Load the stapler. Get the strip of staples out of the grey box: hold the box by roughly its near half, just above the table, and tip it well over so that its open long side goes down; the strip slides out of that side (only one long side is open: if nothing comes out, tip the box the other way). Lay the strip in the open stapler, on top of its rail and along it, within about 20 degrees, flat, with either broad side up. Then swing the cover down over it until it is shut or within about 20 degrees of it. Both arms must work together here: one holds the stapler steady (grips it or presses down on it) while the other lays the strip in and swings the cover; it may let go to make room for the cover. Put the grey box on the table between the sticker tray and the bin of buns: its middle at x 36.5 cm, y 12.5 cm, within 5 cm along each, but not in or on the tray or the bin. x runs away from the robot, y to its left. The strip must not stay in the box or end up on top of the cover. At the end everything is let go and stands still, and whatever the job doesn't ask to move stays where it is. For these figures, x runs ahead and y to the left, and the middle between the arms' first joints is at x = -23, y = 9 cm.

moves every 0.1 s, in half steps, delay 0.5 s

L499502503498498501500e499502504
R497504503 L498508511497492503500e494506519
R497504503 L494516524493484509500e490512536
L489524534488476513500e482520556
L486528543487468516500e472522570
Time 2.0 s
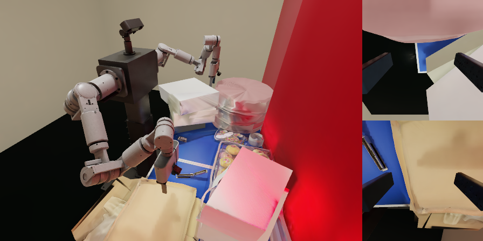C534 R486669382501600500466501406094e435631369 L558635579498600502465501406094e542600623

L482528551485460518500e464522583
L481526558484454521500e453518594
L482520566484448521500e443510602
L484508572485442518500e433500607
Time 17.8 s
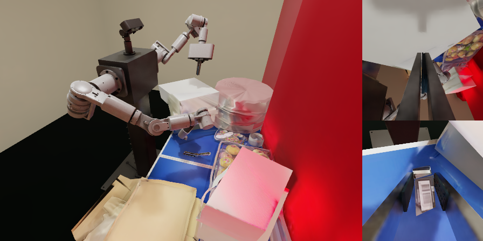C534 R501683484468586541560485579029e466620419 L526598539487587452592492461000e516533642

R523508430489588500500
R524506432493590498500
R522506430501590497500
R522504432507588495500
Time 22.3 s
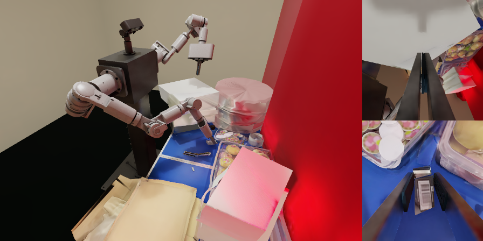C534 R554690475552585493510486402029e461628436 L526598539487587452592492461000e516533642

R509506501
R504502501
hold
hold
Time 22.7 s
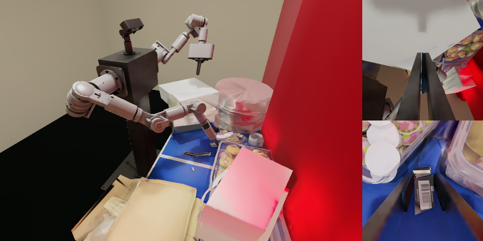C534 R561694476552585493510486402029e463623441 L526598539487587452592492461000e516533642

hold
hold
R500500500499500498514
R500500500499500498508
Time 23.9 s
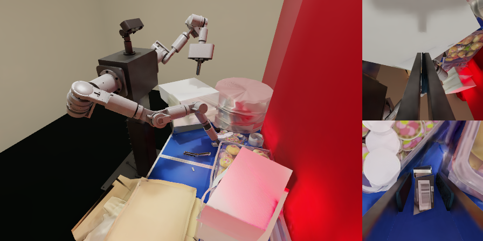C534 R562695476553585494511486402037e465620441 L526598539487587452592492461000e516533642

R485480501
R473464497
R465452491
R453456458
R446462428e492528401
R441472409e487524388
R442474404
R437484404504496499500
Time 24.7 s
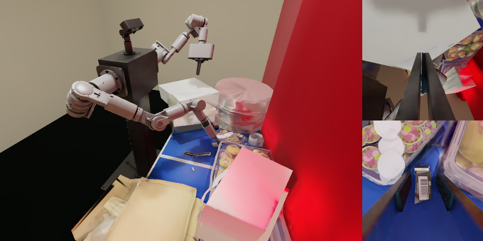C534 R559688476554584494511486402037e464623436 L526598539487587452592492461000e516533642

R434492405508492497500
R430504406511488496505
R427512410514484493505
R427520412514486493507
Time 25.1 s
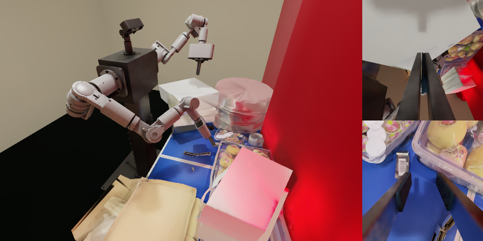C534 R548680462554584494511486402037e461629416 L526598539487587452592492461000e516533642

R431524416512488493500
R446532433508492497500
R456538448
R471528466
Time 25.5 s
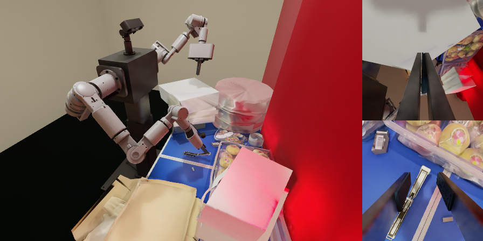C534 R533679443556582504518492402040e448634390 L526598539487587452592492461000e516533642

R482520479e477482472
R493510492e493484481
R499502496
hold
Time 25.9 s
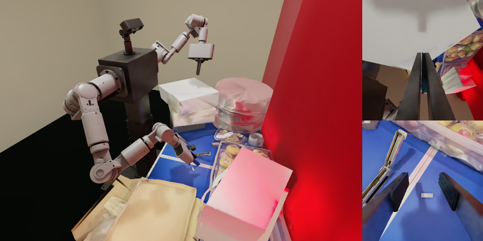C534 R521685427559580514525498403046e428635369 L526598539487587452592492461000e516533642

hold
R503510501
R503518503
R504528505502502499495
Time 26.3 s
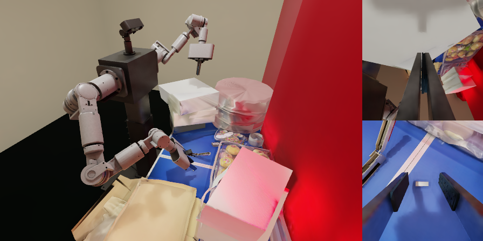C534 R517688424558580515526499403046e422634365 L526598539487587452592492461000e516533642

R505538507502502499495
R501530504500502500494e501500502
R501516502e504492494
R500506500
hold
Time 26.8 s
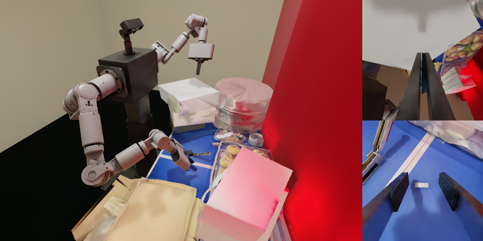C534 R518690424559579515525499403045e422634365 L526598539487587452592492461000e516533642

hold
hold
R500502500
hold
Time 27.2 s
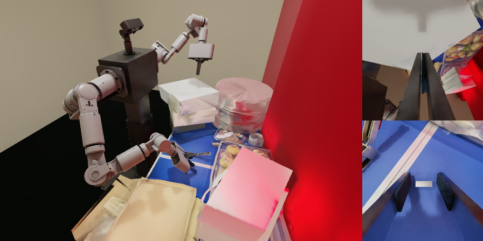C534 R518696425559579514524499403039e422635366 L526598539487587452592492461000e516533642

R500504500
R500506500
R500500500
R500500500
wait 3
R496502499 L501504478500500500507
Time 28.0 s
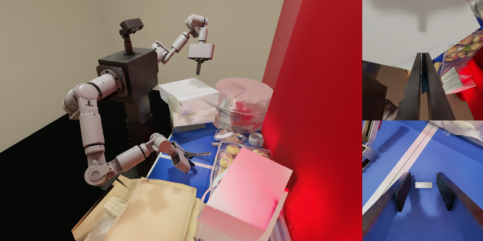C534 R519695425560579514524499403038e422635366 L526598539487587452592492461000e516533642

R493502498 L501508455
R496502499500500500495 L499518415503504501500
R499502498500500500495 L500524383503506503500
R500500500500500500493e505486490 L498528373503506503500e538504369
R500500500500500500493e507484489 L498530371503506503500e533516369
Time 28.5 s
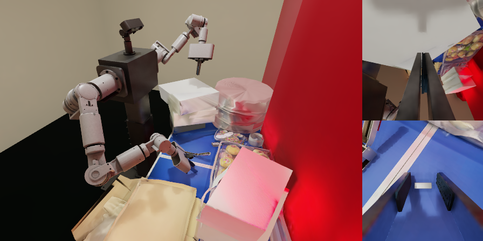C534 R519695425560579514524499403038e422635366 L526599539487587452592492461000e516533640

R500500500499500498493 L497530369501506504500
R500500500500500500493 L495530370501506504500
R499492503500500500493 L495534374503504503500
R498482507500500500493 L493536377503504503500
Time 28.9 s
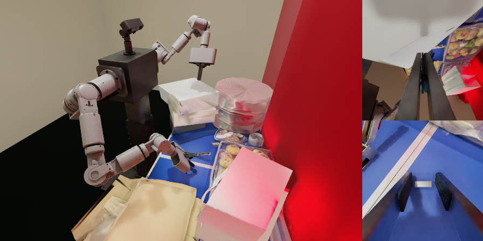C534 R518696425559579514524499403033e422635366 L527602519485587453591493459000e521530622

R497474516499492503493e523470487 L485550395503506503500e498562384
R497466522497484503495e532456484 L477566408503506503500e495570400
R496470529496462506507 L470586430501506504500
R491482535495444510500 L464598447501506504500
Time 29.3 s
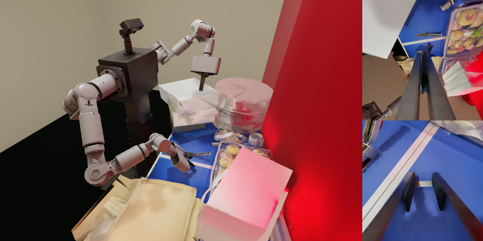C534 R518695425560579514524499403025e423633365 L528607492482587454590495456000e525535594

R492486537497436510500 L460608461503506503500
R490488542500430506500 L456616467503506503500
R490488542506430500500 L456618471501506504500
R490488542510432498500 L454620472501506504500
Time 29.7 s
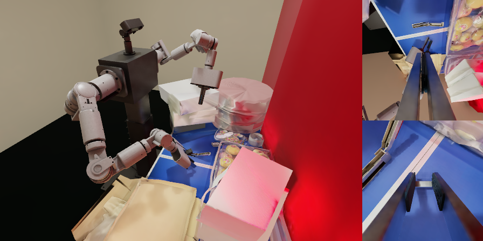C534 R517690429556581519535498406024e427628363 L524619470478587456588498452000e524547571

R494494541510446498500 L456616473
R498496541509460497500 L456610473501504504500
R501502527506480498500 L468580482
R504506518 L477552489
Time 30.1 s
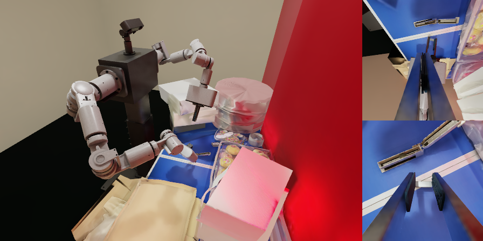C534 R514688438536584541577498437024e433620362 L516642462475587459586501449000e523559560

R503506508 L492524495
L497506499e499516498
R499502496 Le500512500
R501502496
